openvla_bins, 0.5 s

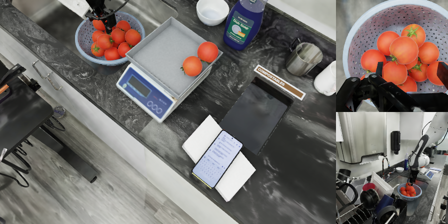R -234 -301 837, -6 41 91, -78 -59 21, 78. Camera 672, 6 -41 -91

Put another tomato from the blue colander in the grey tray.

124 145 166 128 128 128 227
